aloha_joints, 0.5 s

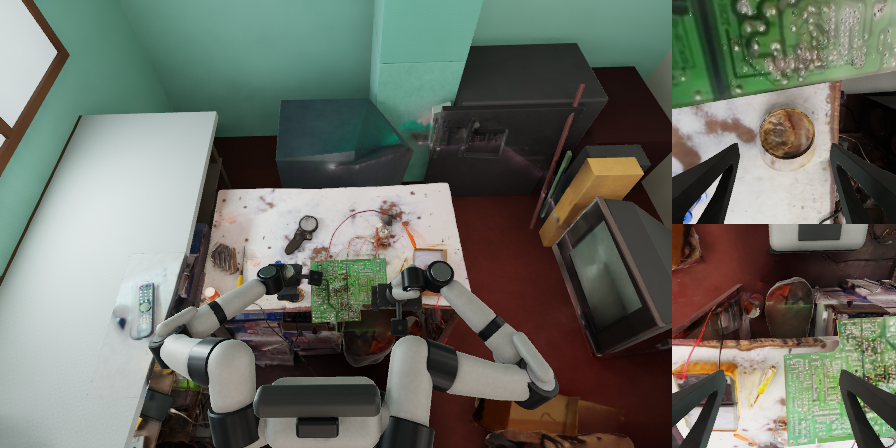R joints -3 73 -5 -141 -24 -50 -91, 313 -180 160, 2 1 -100, 2 100 1, 89. L joints -32 45 -55 -110 -23 42 -66, 416 122 40, -2 -14 -99, -100 6 1, 71. Camera -83 -45 1239, 53 2 -85, 0 -100 -3
[-0.555, 0.782, -0.964, -1.913, -0.403, 0.733, -1.161, 0.79, -0.055, 1.280, -0.092, -2.468, -0.420, -0.875, -1.589, 0.99]

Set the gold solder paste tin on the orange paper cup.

[-0.534, 0.744, -0.973, -1.864, -0.427, 0.723, -1.145, 0.80, -0.055, 1.280, -0.092, -2.468, -0.420, -0.875, -1.589, 0.99]
